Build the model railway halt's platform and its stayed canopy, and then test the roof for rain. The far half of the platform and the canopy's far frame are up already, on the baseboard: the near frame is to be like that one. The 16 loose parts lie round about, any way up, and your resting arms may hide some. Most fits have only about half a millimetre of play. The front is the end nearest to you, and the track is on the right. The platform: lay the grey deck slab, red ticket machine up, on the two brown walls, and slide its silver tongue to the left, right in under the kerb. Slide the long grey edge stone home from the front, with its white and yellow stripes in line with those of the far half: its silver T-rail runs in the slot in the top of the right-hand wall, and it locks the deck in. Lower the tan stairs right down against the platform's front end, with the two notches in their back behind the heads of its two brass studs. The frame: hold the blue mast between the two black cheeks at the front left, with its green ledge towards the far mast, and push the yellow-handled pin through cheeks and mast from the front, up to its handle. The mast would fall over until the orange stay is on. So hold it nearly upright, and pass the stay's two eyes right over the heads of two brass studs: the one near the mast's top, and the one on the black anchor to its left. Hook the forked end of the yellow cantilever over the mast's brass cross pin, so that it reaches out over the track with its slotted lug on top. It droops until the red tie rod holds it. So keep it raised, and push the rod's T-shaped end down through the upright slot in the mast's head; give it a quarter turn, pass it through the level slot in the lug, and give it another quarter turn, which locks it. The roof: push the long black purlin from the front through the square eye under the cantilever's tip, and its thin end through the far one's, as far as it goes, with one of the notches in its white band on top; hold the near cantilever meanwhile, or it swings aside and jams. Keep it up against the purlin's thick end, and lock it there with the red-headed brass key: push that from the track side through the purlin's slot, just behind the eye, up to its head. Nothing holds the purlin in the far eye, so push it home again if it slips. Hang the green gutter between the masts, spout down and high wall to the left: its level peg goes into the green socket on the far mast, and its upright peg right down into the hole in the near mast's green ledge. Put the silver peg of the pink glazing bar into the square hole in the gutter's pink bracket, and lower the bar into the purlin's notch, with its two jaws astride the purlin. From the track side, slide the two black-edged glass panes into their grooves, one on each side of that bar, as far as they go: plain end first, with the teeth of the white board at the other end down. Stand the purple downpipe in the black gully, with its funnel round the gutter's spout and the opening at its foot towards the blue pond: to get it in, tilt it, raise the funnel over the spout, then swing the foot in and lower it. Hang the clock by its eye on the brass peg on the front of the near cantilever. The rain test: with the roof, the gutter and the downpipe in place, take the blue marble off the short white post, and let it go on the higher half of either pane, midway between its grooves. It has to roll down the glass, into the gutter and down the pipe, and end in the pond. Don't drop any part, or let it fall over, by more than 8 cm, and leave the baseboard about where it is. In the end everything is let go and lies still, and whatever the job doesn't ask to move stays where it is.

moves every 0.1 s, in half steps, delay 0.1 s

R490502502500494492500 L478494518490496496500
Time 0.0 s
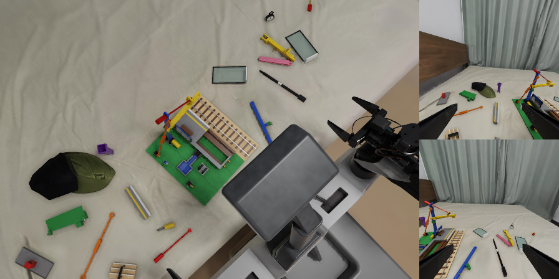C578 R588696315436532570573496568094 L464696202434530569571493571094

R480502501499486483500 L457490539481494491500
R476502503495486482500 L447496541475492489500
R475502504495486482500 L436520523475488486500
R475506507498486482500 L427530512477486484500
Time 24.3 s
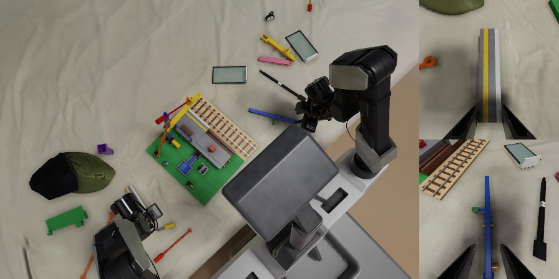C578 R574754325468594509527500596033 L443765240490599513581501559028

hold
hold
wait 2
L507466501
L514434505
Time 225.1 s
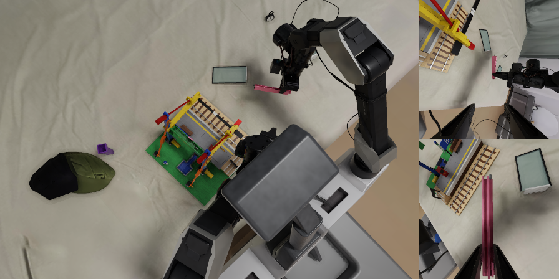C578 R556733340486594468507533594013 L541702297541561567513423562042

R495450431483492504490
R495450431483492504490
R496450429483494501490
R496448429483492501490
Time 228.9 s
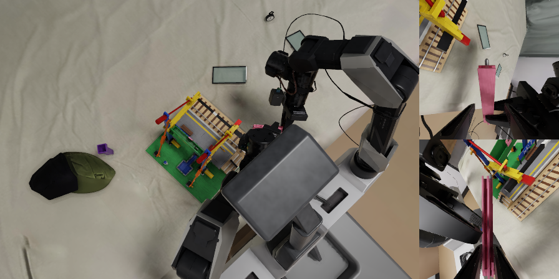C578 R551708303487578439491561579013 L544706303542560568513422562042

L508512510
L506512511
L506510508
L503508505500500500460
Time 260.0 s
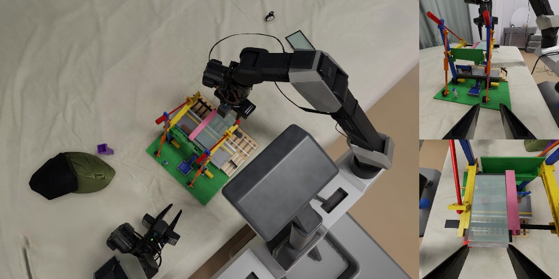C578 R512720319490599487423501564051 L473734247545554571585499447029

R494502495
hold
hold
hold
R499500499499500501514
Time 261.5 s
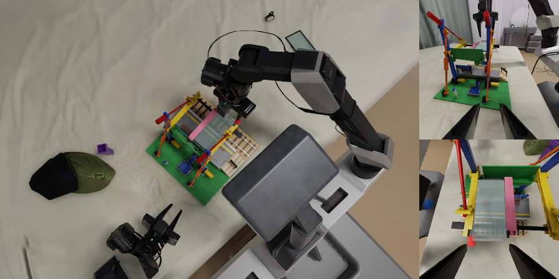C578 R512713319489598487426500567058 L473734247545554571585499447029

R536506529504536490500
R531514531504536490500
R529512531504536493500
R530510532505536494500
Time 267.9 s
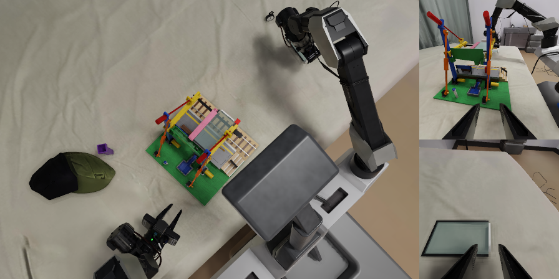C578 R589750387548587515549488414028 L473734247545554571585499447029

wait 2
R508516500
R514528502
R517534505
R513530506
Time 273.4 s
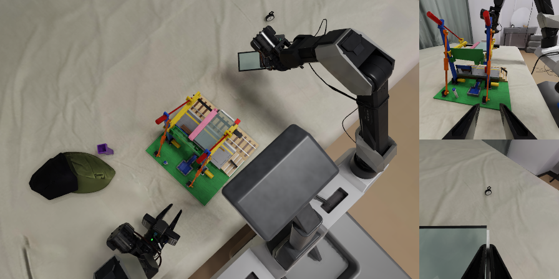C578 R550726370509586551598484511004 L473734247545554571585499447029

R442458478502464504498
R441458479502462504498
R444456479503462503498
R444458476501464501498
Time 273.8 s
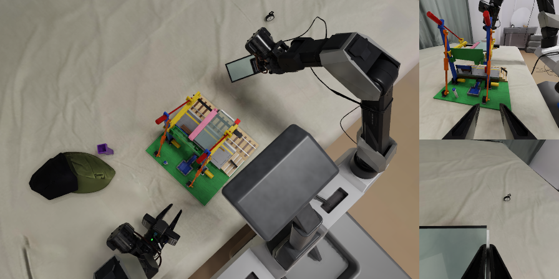C578 R540720366495586551591483537004 L473734247545554571585499447029

R445458475500464503498
R446460473499462501498
R448462474500462500498
R449464476500464500498
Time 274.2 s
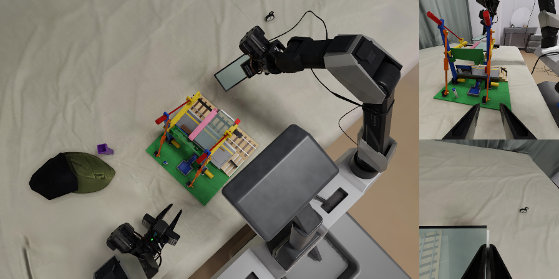C578 R530714362482586549580484557004 L473734247545554571585499447029

R469478483500480500498
R474490482500486500498
R473500476499484499498
R469500475499484499498
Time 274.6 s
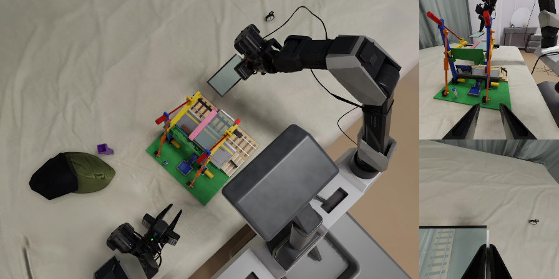C578 R521709358473585546569484570004 L473734247545554571585499447029

R482502484499490499498
R491508486
R494512486
R491512486
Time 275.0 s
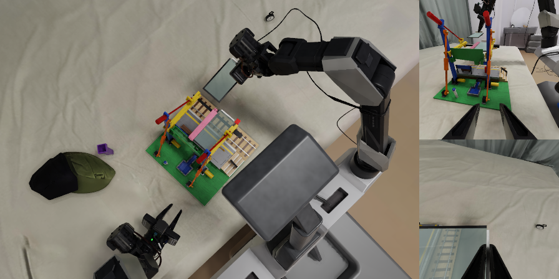C578 R519711355472586543566484574004 L473734247545554571585499447029

R490510491
R491510492
R491508492
R490508491
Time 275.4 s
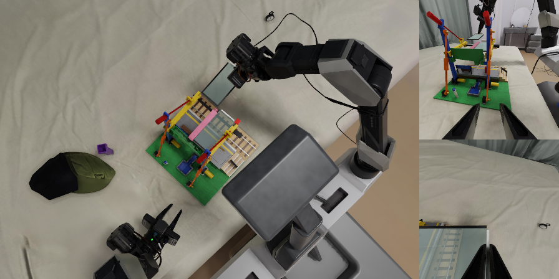C578 R517713354472586543565484574004 L473734247545554571585499447029

R493504493
R497502497
hold
hold
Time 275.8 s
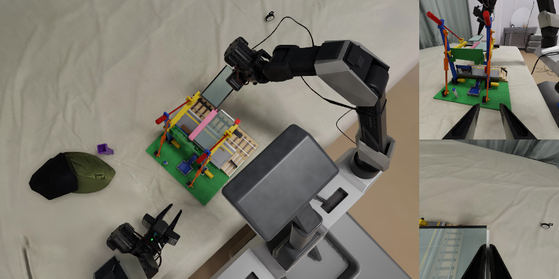C578 R516714353472586543565484574004 L473734247545554571585499447029

R499496501
R499496501
hold
R499498501500502503498
R499500501502502504498
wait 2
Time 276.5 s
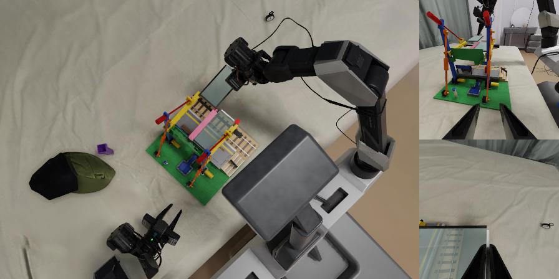C578 R516715353472586543566485574004 L473734247545554571585499447029

R499496501
R499496501
hold
hold
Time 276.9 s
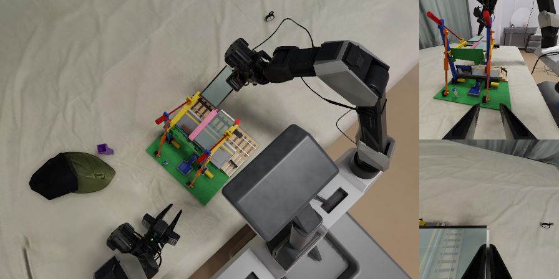C578 R516715353471585543566485574004 L473734247545554571585499447029

hold
hold
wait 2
R500510500
R500516500
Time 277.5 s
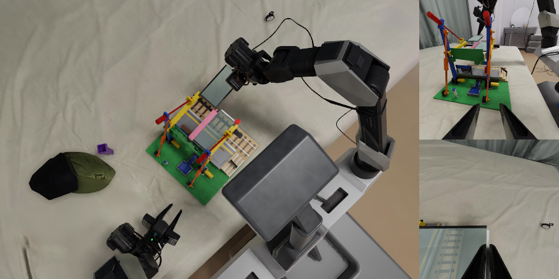C578 R516715353470585544566485573004 L473734247545554571585499447029

R501516499
R501514499
R501514499
R498512496
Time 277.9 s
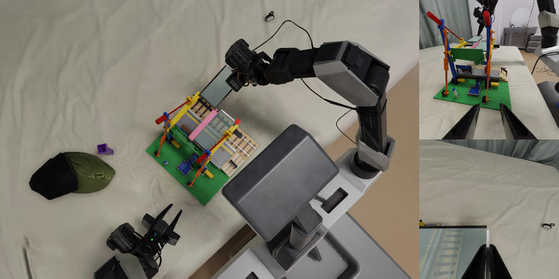C578 R516716353470584544567485573004 L473734247545554571585499447029

R495510490497500497498
R494508492
R494508489
R492510488
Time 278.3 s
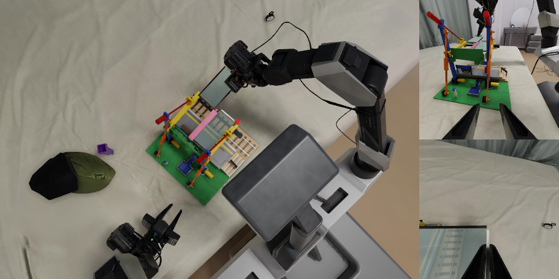C578 R515716352470584545567485573004 L473734247545554571585499447029

R494510486
R494510489
R495510490
R495510490
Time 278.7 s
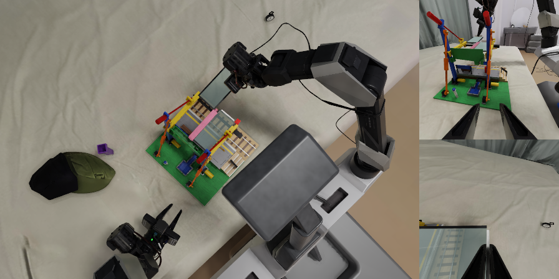C578 R515716352471584545567484572004 L473734247545554571585499447029

R495510490
R495508493
R500506497
R503504500
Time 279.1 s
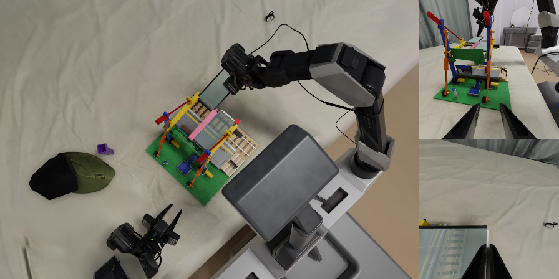C578 R514717351470585544567485573004 L473734247545554571585499447029

R503504500
R503504500
hold
R492506490499500501498
R483508480
R477508471497498500498
R474508472497498503498
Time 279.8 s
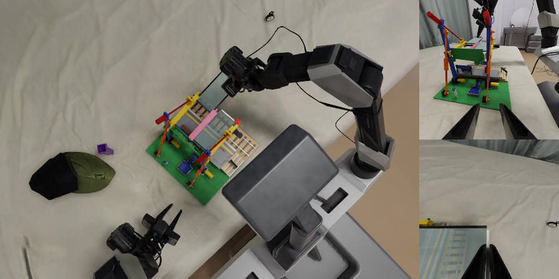C578 R512718348470585543567487573004 L473734247545554571585499447029

R473508470
R473506467
R473506467
R477506471
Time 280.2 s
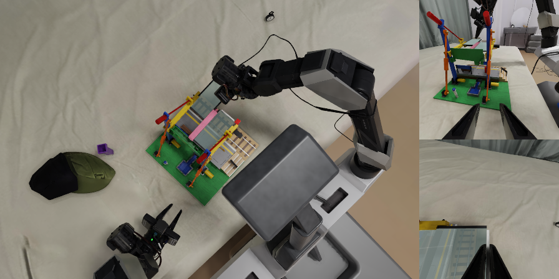C578 R506719343468585542567488573004 L473734247545554571585499447029

R482506475
R491504484
R494504486
R494504486
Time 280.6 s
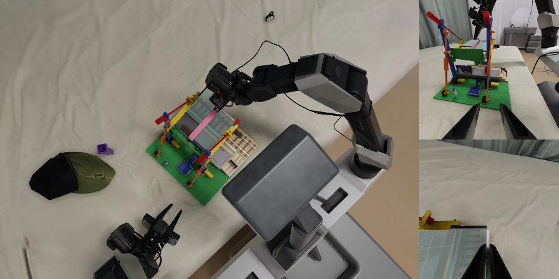C578 R504719340468585542567489573004 L473734247545554571585499447029

R491504484
R491504484
R492504485
R495504488
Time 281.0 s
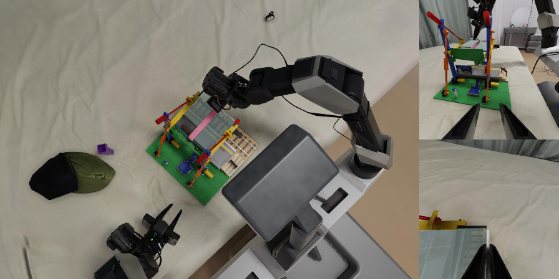C578 R502720337468585542567488573004 L473734247545554571585499447029

R497502492
R500502494
R503502497
R503502497
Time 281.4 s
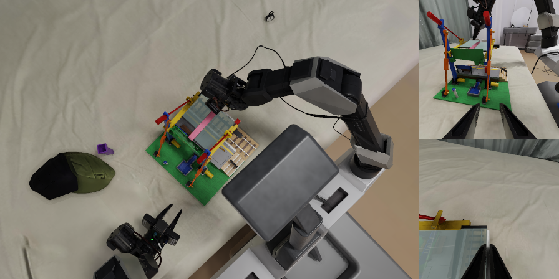C578 R501720337468585542567489574004 L473734247545554571585499447029

R503502497
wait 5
R494500492
R488502486
R482504481
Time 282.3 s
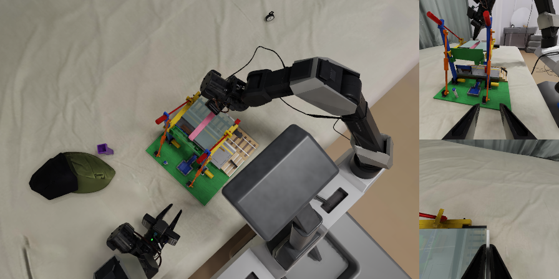C578 R500720335469585542567488574004 L473734247545554571585499447029

R483504482
R488504486
R489504488
R489504488
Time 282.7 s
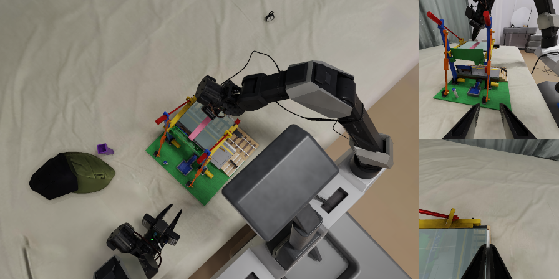C578 R498721332469585542567488574004 L473734247545554571585499447029

R491504492
R493504493
R492504490
R494502492
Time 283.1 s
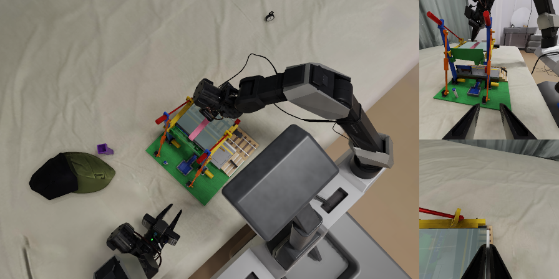C578 R497721331469585542567488573004 L473734247545554571585499447029

R496502496
hold
R497502497
R497502497
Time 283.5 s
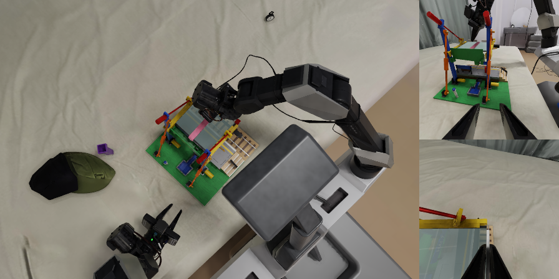C578 R496721331469585543567488573004 L473734247545554571585499447029

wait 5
R499502499499500501514
R499502499499500501507
hold
R502498504
R502498504
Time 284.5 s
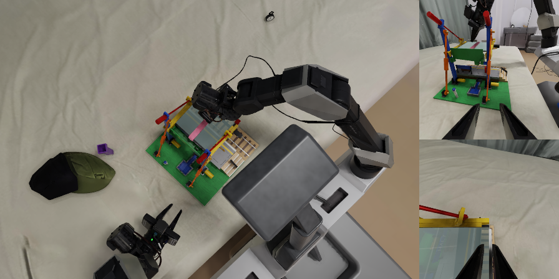C578 R496721330469585542567488574010 L473734247545554571585499447029

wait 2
R507480493 L475506515503492500500
R513460485 L448512531503482500500
R517450481 L438518536503480500500
R528460511 L437520534503480500500
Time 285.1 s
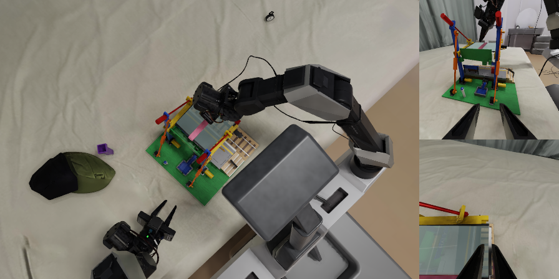C578 R498718328470586541567488574010 L465735252539552576589500455029

R536480546 L435520536503478500500
R543494566 L441520533503478500500
R541498571504504504500 L442520531503480500505
R539500570504504504500 L442522531501480499505
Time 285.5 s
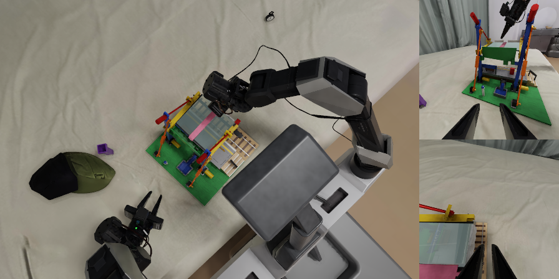C578 R504717335469586540565489575010 L455737258528550582594501467030

R542504573 L440520534501480499500
R541504571 L441520533503480500500
R542506573 L438520533503480500500
R541508571 L439520532501480499500
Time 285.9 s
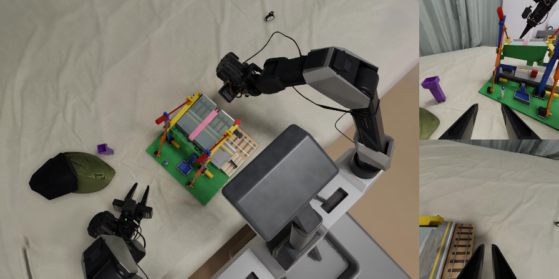C578 R511720347468586540566489575010 L443740265517548586598501481033

R541512571504504501512 L440520534503480500507
R541514571501504501512 L441518536503480500507
R543516571501506501507 L442520534503480500500
R542518573503512503510 L444520536503480500500
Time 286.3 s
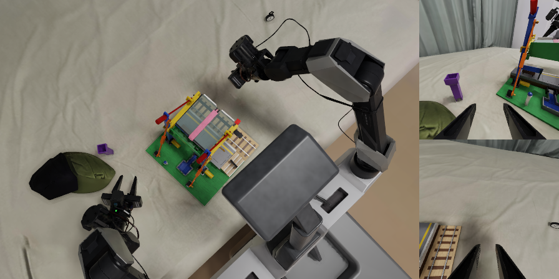C578 R519723361467585541567490574021 L429743273502546589600501497040

R542520570502518504509 L444522536503480500500
R542524567500518506505 L444520536504482498500
R542524567500518506509 L447520538504482498500
R543524569502520507509 L445520537501482499500
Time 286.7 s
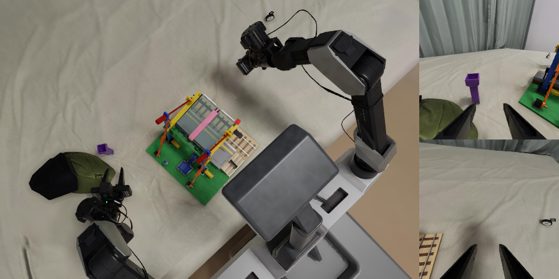C578 R527728373468584544574493567034 L416746279489543590599501512040

R540524569502520507505 L448522537501482499500
R542528567503518505509 L470514524501490499500
R542528567505516507509 L496510510
R540528566505516507505 L506506503
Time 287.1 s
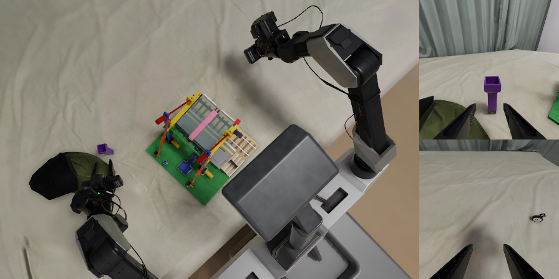C578 R533733385468582548582497558046 L409748284482542589598500520040

R543528566507518507508 L506502503
R542530564507516507508 L504502504
R542532564507516507500 L504502504
R542534564509516505500 L506502503
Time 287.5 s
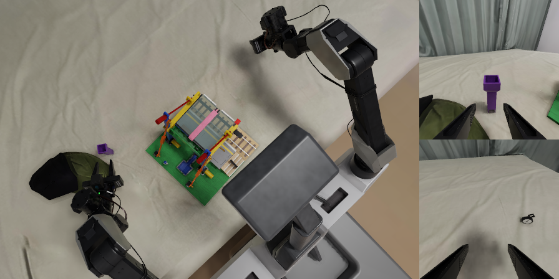C578 R540738395469578554587500550054 L409748284482542589598500520040

R539534565509514505500
R540532563509514505500
R540534563512514505500
R540536563512514505500
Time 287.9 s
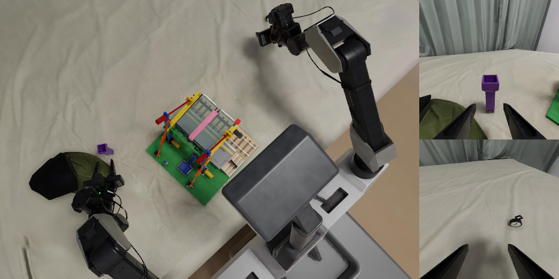C578 R547745407471574561591501542054 L410748284482542589598500520040

R537536558510512504500
R526524540506508503500
R522518533507506501500
R519512533509506502500
